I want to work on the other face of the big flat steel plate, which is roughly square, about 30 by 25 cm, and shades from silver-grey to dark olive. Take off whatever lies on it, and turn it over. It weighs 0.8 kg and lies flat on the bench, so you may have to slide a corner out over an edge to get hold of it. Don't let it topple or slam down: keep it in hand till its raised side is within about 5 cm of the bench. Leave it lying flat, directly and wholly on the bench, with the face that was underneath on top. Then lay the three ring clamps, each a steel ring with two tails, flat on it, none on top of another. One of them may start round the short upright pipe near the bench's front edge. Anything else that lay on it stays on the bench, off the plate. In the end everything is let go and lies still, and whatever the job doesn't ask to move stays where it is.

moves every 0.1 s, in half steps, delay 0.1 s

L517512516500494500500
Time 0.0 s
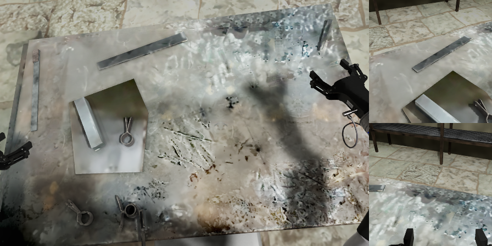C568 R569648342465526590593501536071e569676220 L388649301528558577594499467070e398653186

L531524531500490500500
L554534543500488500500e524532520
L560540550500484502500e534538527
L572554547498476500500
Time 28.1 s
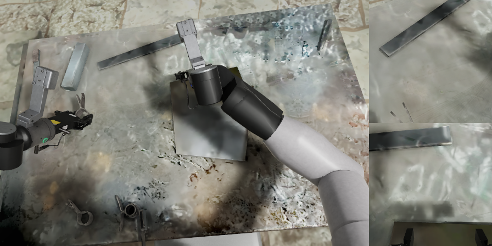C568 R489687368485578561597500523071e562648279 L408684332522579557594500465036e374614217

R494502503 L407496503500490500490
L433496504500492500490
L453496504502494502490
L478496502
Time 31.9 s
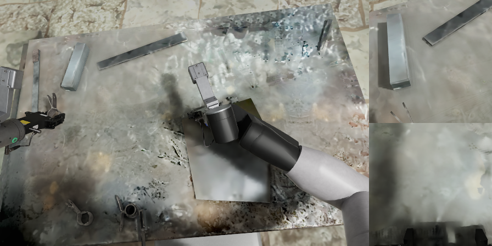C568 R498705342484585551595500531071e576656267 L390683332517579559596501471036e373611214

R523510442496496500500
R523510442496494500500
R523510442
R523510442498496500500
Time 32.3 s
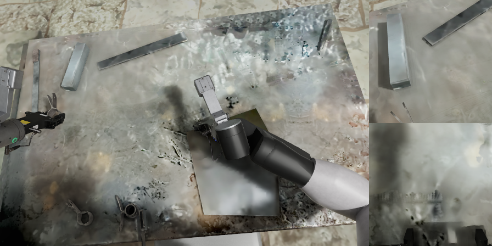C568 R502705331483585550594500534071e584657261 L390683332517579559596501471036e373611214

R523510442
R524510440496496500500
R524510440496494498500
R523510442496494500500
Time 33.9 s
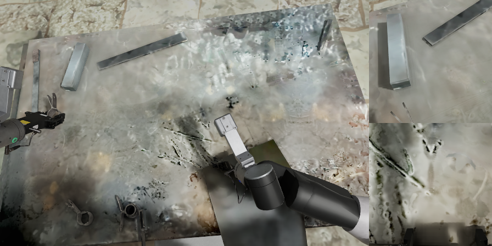C568 R513705306480586547592500539071e602653247 L390683332517579559596501471036e373611214

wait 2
R498488502
R498476504
R501460506499500506500
R507454507499504510500
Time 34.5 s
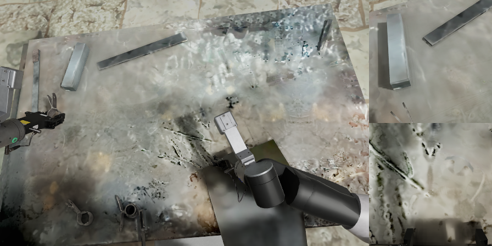C568 R513701307479586546592502539071e603651247 L390683332517579559596501471036e373611214

R525454512494512520500
R533458513489516529500
R556472519487524537500
R567486518482530545500
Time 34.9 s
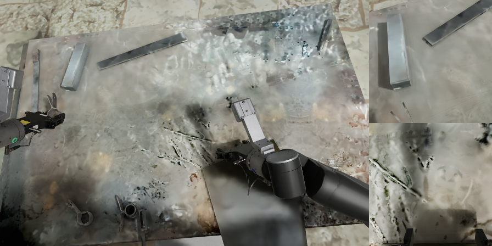C568 R517693309467584543593521530071e610644244 L390683332517579559596501471036e373611214

R579498515478532546495
R583504514478532546495
R583508490480528540495
R581512467483526533500
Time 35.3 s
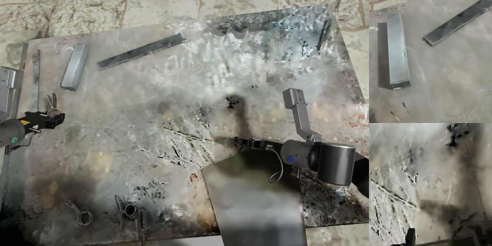C568 R528690312446573541582557506066e622623233 L390683332517579559596501471036e373611214

R575516431484520525500
R571518406486514519500
R567520380487510513500
R566516370489510511500
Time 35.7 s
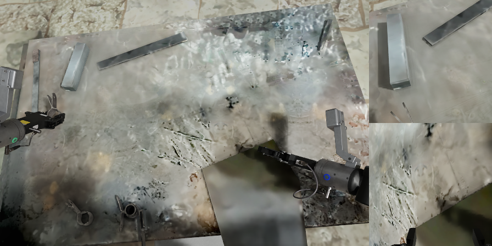C568 R541690300437564544567573491065e624592232 L390683332517579559596501471036e373611214

R561510367489510513500
R561508367489510513500
R560508369491510513500
R558508371491510515500e498496496
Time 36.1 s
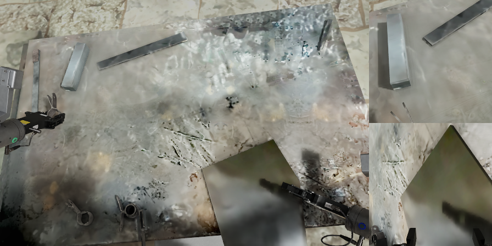C568 R553690272432557546556581482065e620576233 L390683332517579559596501471036e373611214

R558510373491512515500e507512495
R557506379491512515500
R548506392491510513500
R541508407493508509500
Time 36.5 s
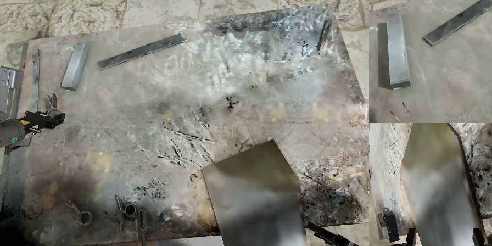C568 R564691249430552549545586475065e621579233 L390683332517579559596501471036e373611214

R526506432493504507500
R521504452494504503500
R510502477
R503502490
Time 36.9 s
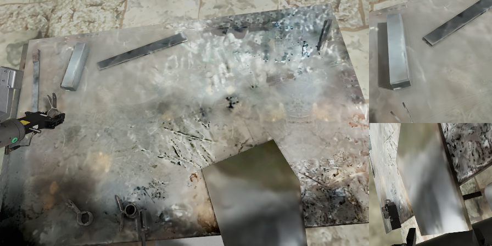C568 R568691239429551549542586471065e622583233 L390683332517579559596501471036e373611214

hold
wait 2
R492512497
R482522498500504502500
R470534499502506502500
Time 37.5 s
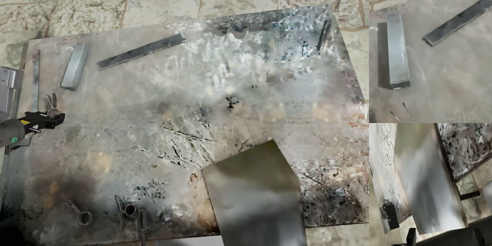C568 R567693239430551550542586471065e623585233 L390683332517579559596501471036e373611214

R466542499502506502500
R463540505
R465536509500504502500
R466528517
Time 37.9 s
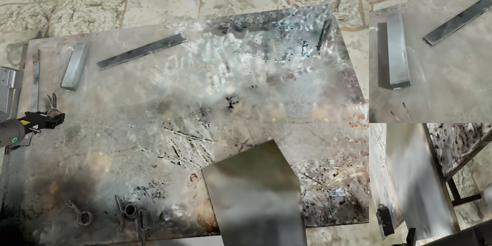C568 R560702239431550552540586469065e625595230 L390683332517579559596501471036e373611214

R468522519
R472518521
R472514521
R478510516
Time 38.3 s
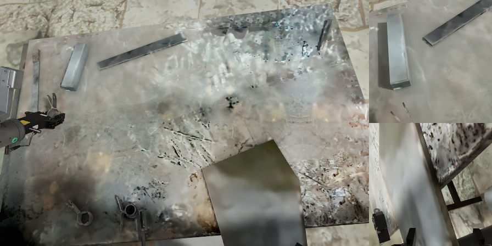C568 R556706242432551553540586469065e626600229 L390683332517579559596501471036e373611214

R485504513
R491502505502500500460
R494498503502500500460
R496498502500498502460
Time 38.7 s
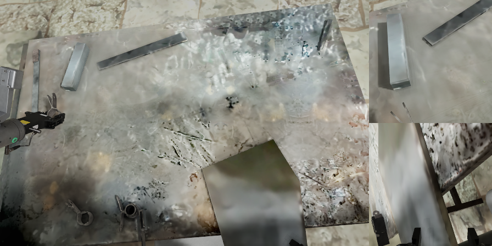C568 R554707244432550553540587470034e626602229 L390683332517579559596501471036e373611214

R496498500500498502466
R500500500500500500474
R500500500500500500474
R500500500500500500474
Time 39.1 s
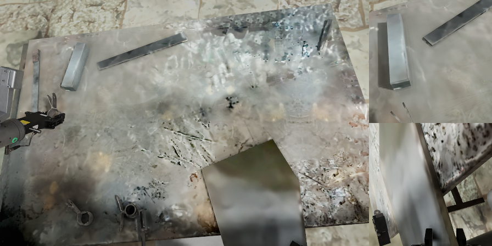C568 R553707244431550553539587470027e626602229 L390683332517579559596501471036e373611214

R498492502
R496484504
R493472507
R493466511
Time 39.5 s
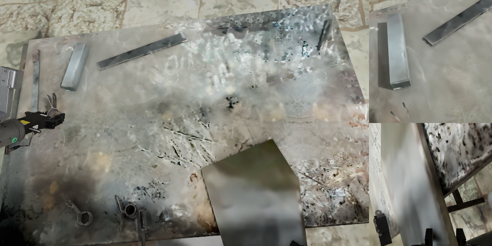C568 R553705245431550553539587469026e626600229 L390683332517579559596501471036e373611214

R493466511500498500490
R493466511
R493474509
R493480507
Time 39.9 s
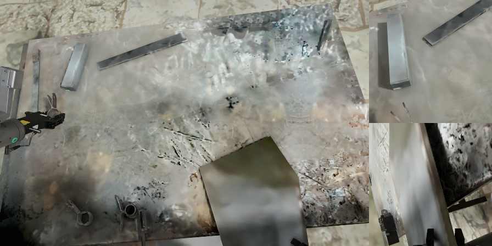C568 R552699246431550552540586469023e625594230 L390683332517579559596501471036e373611214

R495490506
R498494504
R498498502
hold
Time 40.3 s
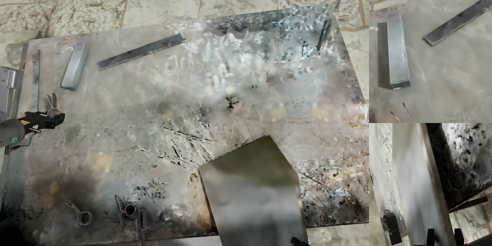C568 R551698247431550552540587469022e625592231 L390683332517579559596501471036e373611214

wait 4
R485498527500494502490
R473498552500490502490
R462498585502484500490
R456500602502480498490
R453496614504478498490
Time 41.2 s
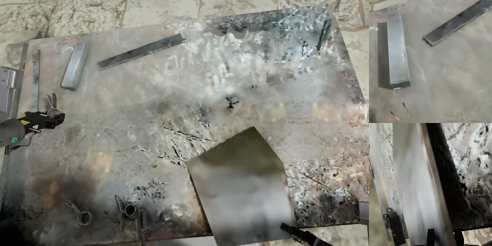C568 R544698260425550543542587473022e625592230 L389683332517579559596501471036e373611214

R453496618504478498490
R451496620504476500490
R449496620506476501490
R446496622510474499490
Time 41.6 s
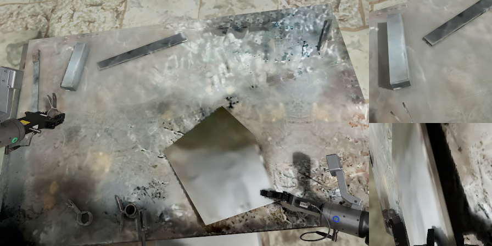C568 R534698279419550530546586480022e626600229 L389683332517579559596501471036e373611214

R446494622512472499490
R447480618524468500490
R449464614534468503490
R455434600538464506490
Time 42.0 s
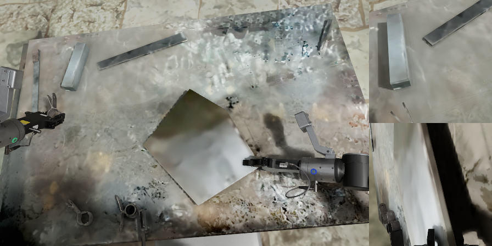C568 R524697299414549516550587500021e623621234 L389683332517579559596501471036e373611214

R459412591539460508481
R464396581544458502483e460548563
R463392573547456496485e457532574
R458392560547454490487
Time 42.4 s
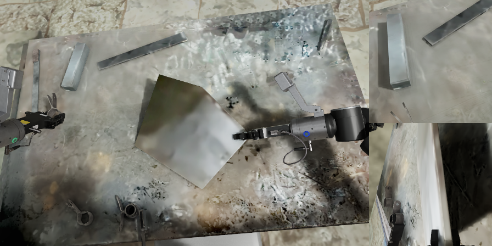C568 R517682314411546502543581539013e616632246 L389683332517579559596501471036e373611214

R455396554550454483489
R456410542554456483490
R457422532558458483490
R470446521559458487491
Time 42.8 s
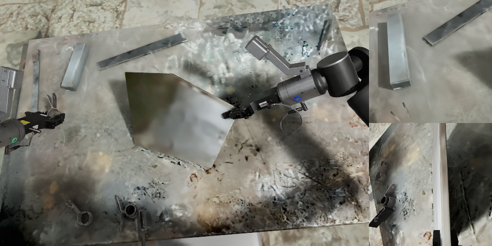C568 R509665322419558492532556577009e609630261 L389683332517579559596501471036e373611214

R477460514559458491491
R487480507557458497492
R492488503558456499492
R498496500556456501493
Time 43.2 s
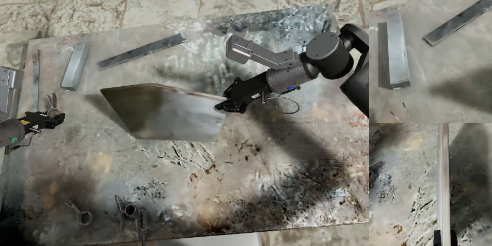C568 R505659324424565494506515599008e607624267 L389683332517579559596501471036e373611214

R500498500556456503493
R504500498556458507493
R506502499556458507493
R508506499555458509493
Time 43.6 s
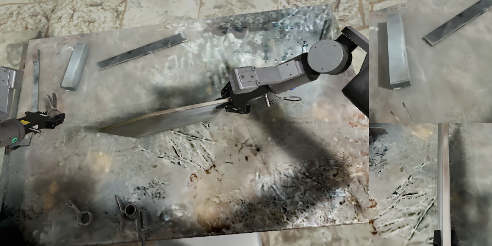C568 R505659324424565498474473593008e608623266 L389683332517579559596501471036e373611214

R508508499553458509493
R512514499554458507493
R514518501554458505493
R522528500550456501505
